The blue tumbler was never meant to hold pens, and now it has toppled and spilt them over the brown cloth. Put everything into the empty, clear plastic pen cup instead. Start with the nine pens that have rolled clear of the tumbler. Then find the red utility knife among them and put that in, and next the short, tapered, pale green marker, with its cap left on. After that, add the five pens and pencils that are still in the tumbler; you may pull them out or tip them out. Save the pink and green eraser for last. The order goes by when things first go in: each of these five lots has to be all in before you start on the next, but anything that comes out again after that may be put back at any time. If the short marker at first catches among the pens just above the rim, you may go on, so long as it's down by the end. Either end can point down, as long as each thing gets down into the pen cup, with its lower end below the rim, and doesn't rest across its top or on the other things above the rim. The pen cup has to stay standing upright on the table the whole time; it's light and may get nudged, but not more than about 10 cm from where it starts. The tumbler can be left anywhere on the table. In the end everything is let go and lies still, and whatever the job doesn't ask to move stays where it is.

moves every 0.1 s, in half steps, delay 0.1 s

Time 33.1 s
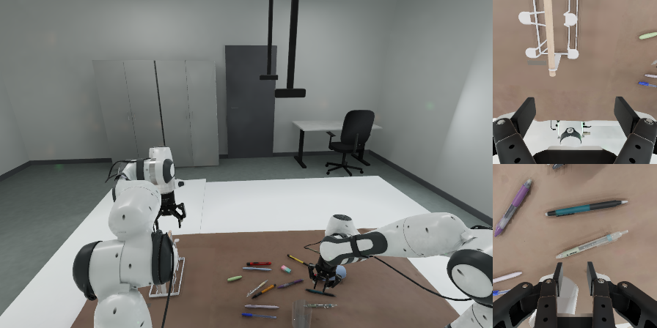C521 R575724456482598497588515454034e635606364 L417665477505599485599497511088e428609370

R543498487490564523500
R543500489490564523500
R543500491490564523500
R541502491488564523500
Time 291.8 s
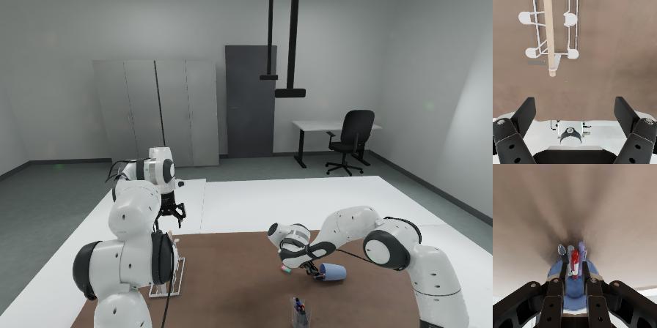C521 R585738494565576505498495600021e610628412 L417665477505599485599497511088e428609370

R498520506
R495516508
R495512510
R495512510
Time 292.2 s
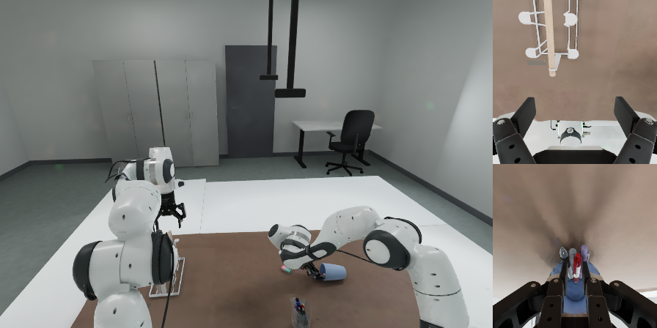C521 R585739494565576505498495600021e610628412 L417665477505599485599497511088e428609370

R495512510
R495512508
R497510508
R498508506
R500506506
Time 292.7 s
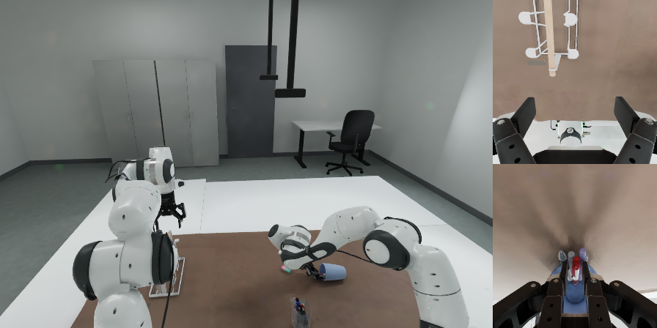C521 R584740494564577505498494600021e610628412 L417665477505599485599497511088e428609370

R500502506
R498500506
R498498504
R498498504
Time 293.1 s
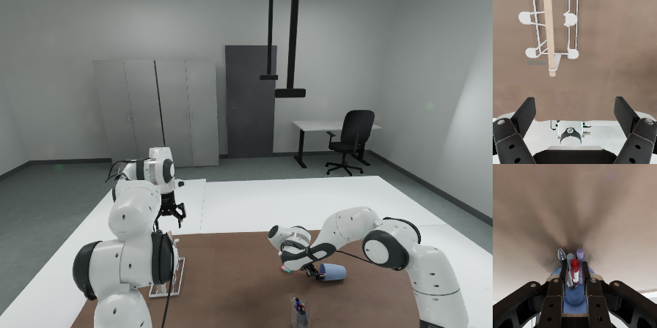C521 R585741494564576506499494600021e610629412 L417665477505599485599497511088e428609370

R498498504
R498498504
R498498502
hold
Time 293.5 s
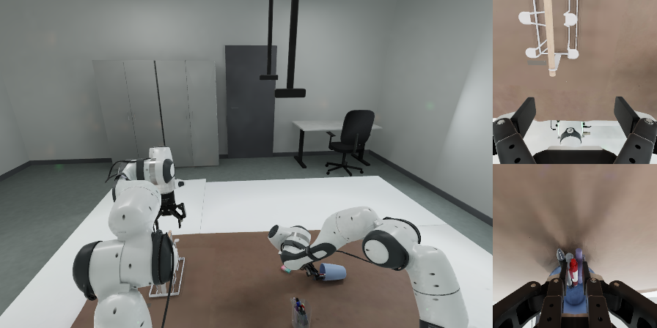C521 R585741495564576506499493600021e610629413 L417665477505599485599497511088e428609370

hold
hold
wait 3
R498498498500500500479
R498498500500500500479
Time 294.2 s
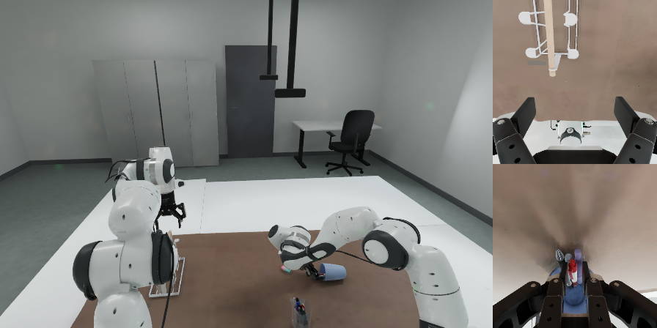C521 R584741495564576506499493600021e609629413 L417665477505599485599497511088e428609370

R500498500500500500479
R500498500500500500491
R502500498500502500491
R502500498500502500491
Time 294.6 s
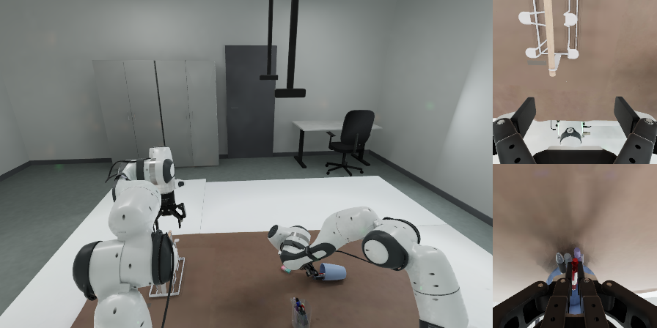C521 R584741495564576506499493600009e609629413 L417665477505599485599497511088e428609370

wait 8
R492492499
R486484499
R462484497
R442486498
R418492496
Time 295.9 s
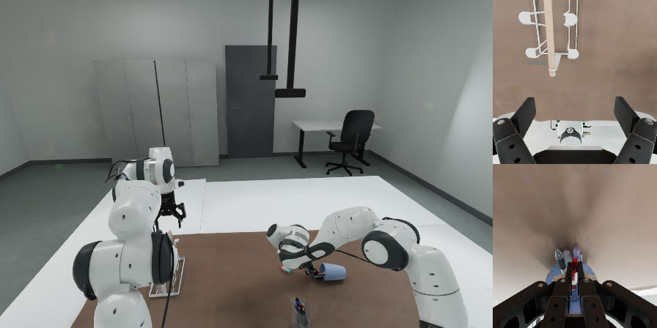C521 R582738495565576507499492600009e608629412 L417665477505599485599497511088e428609370

R402500495
R394504495
R416508498
R420496498496502504491
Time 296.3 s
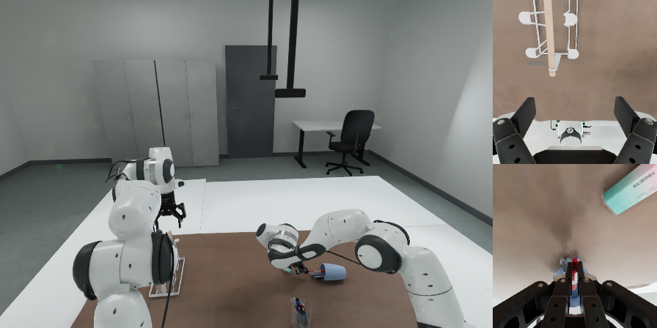C521 R570736494565575508498491600009e603633413 L417665477505599485599497511088e428609370

R420482500496504504491
R418470498496504504491
R428438491487498515491
R443414484478494527491
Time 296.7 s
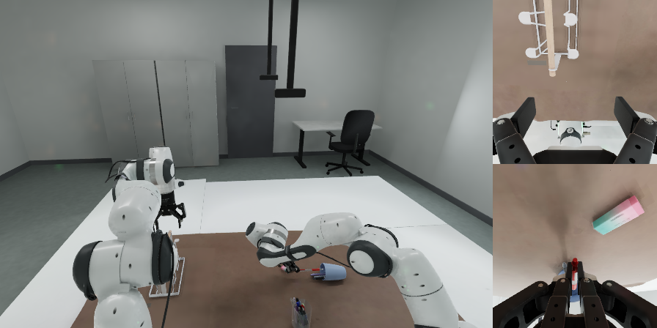C521 R559733494566575508498491600009e598638414 L417665477505599485599497511088e428609370

R463396477469488538491
R482380471467484546491
R497370458467482548491
R504368446466480550491
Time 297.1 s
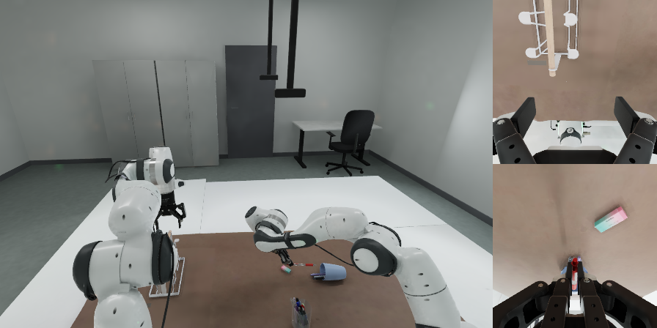C521 R551720492553585501494503600009e601634412 L417665477505599485599497511088e428609370

R509374430470478550491
R512380419473476548491
R514386409477476549491
R515392401479476549491
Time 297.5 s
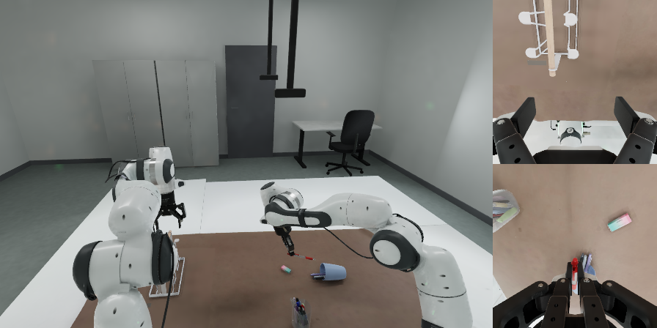C521 R550700484531595489483516597009e611623406 L417665477505599485599497511088e428609370

R517400395481476549491
R520408391483476549491
R520422387485476549491
R520432387487478549491
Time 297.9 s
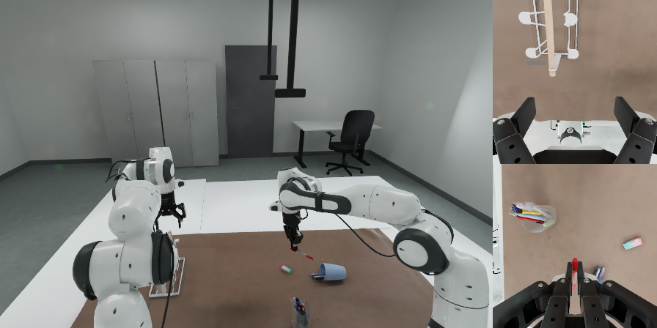C521 R549683471508597479468522592009e621614394 L417665477505599485599497511088e428609370

R520448389491480549491
R521460393493482550491
R524478419497488538491
R523488421497488538491
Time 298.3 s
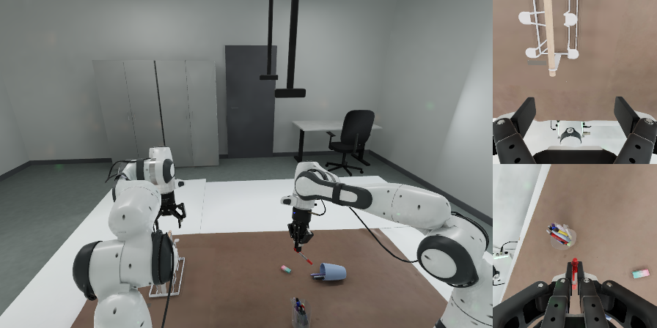C521 R549673456488595470453521586009e627608380 L417665477505599485599497511088e428609370

R518494419497488542491
R514500437498492534491
R516508439499492538491
R514512441499492538491
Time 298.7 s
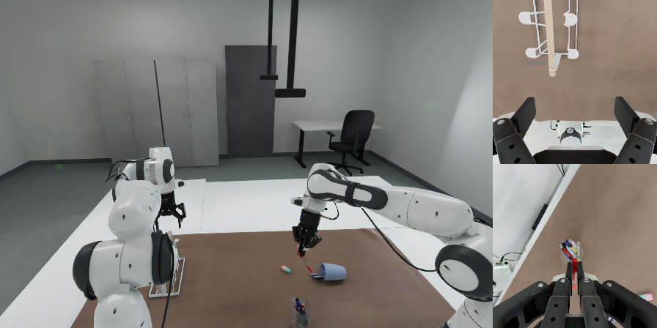C521 R549670446474590465444516581009e631606369 L417665477505599485599497511088e428609370

R514514449500494536491
R513520455502494534491
R511522459502494534491
R509524463502496534491
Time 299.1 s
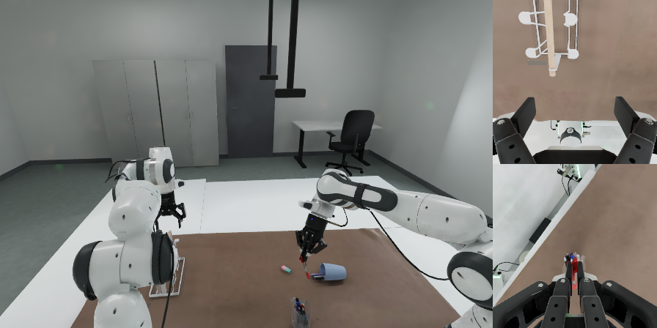C521 R550671439462583460437508578009e634606362 L417665477505599485599497511088e428609370

R508522468502498528491
R508522474504500522491
R508522478505500518491
R505524482505502516491
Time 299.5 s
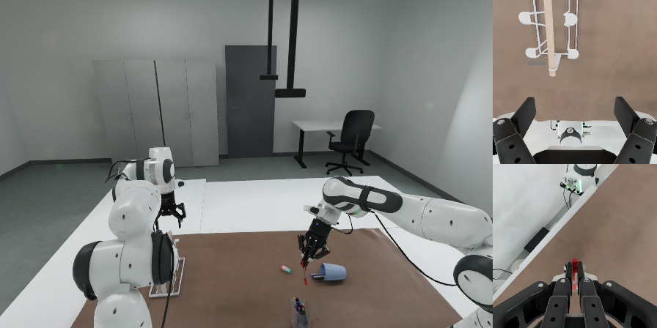C521 R550673436453577457434502575009e636606360 L417665477505599485599497511088e428609370

R505524484505502516491
R507522486505502516491
R509518489505504512491
R509512489505504508491
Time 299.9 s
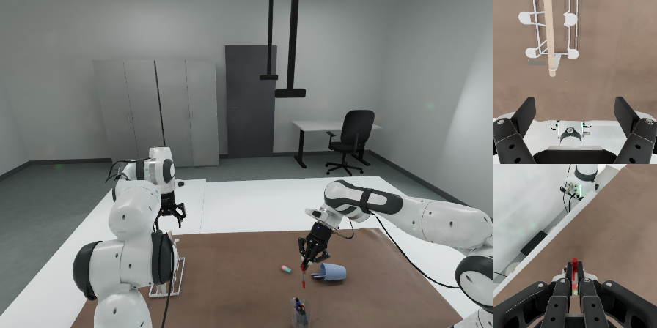C521 R550676435450574456433499574009e636606359 L417665477505599485599497511088e428609370

R507508490506506506491
R507504490506506506491
R507504490506506506491
R507506492506506506491
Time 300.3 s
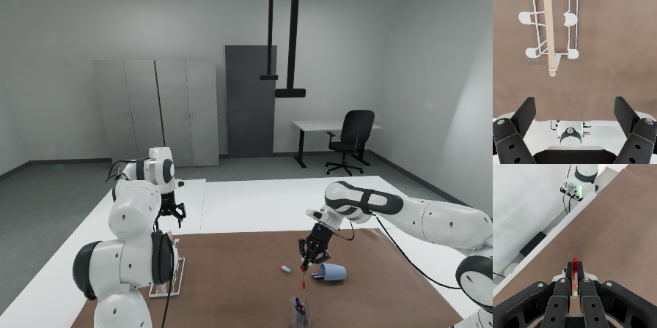C521 R550676435449574456433498574009e637606358 L417665477505599485599497511088e428609370

R509506491504504504491
R509506491
R506504494
hold
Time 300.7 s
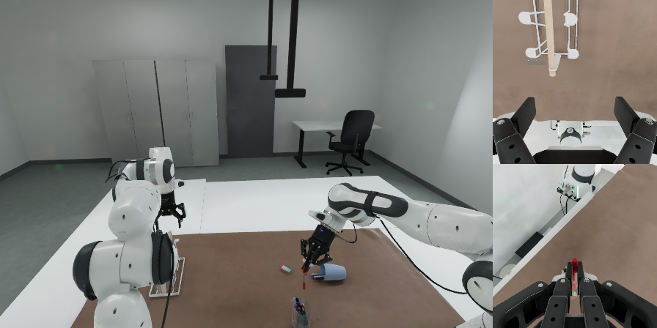C521 R551677433447574458434495575009e638606355 L417665477505599485599497511088e428609370

hold
R498502504
R498500506
R498500506
R498500506
R498500506
R498500506
R498500506
R498500506
R498500506
R498500504
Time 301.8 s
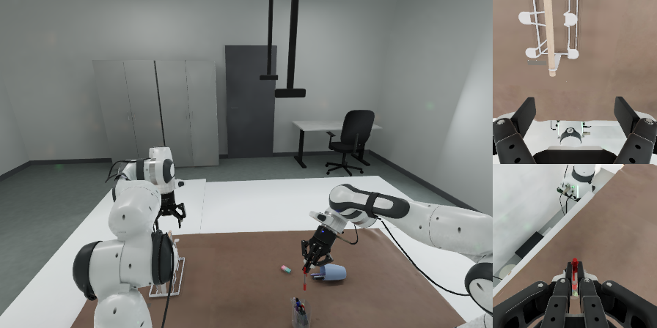C521 R551677433446574459435495575009e638606354 L417665477505599485599497511088e428609370

R498498504
hold
hold
hold
